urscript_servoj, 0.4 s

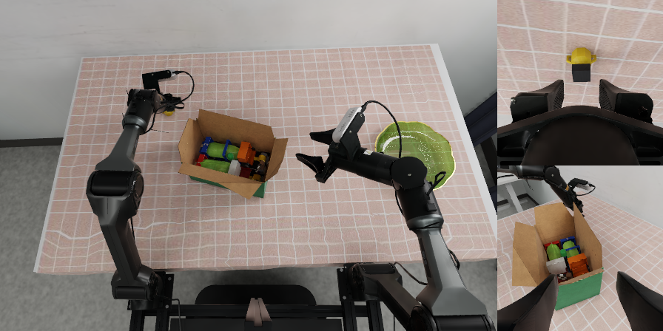R joints 0 65 -52 63 54 -82, 289 -137 280, 51 72 -46, 81 -58 -1, 58. L joints -2 126 -103 5 41 -13, 557 278 83, 50 5 -86, -11 99 0, 39. Camera -6 1 915, 37 0 -93, -4 -100 -2
servoj([-0.0074, 1.1359, -0.9112, 1.1082, 0.9347, -1.4234]) # right
rq_move(107) # right
servoj([-0.0414, 2.1977, -1.8052, 0.0929, 0.7222, -0.2232]) # left
rq_move(154) # left

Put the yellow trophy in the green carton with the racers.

rq_move(106) # right
servoj([-0.0295, 2.3491, -1.8923, 0.0894, 0.6674, -0.2144]) # left
rq_move(152) # left
